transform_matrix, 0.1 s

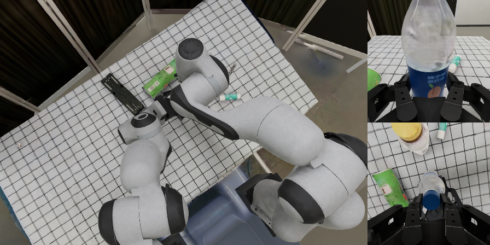R 529 -195 233, 0 0 -100, -97 24 0, 27. L 529 -191 96, 4 -94 -34, -100 -5 0, 53. Camera 246 14 1299, 17 -11 -98, -56 -83 0
right matrix: -0.235 -0.972 0.004 0.529 -0.972 0.235 -0.002 -0.195 0.001 -0.004 -1.000 0.233; gripper: 0.027
left matrix: 0.014 -0.999 0.043 0.529 -0.338 -0.045 -0.940 -0.191 0.941 -0.002 -0.338 0.096; gripper: 0.053

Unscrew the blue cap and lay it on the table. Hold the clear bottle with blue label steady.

right matrix: 0.236 -0.972 -0.004 0.528 -0.972 -0.236 -0.003 -0.192 0.002 0.004 -1.000 0.237; gripper: 0.000
left matrix: 0.015 -0.999 0.043 0.529 -0.339 -0.045 -0.940 -0.191 0.941 -0.001 -0.339 0.096; gripper: 0.013
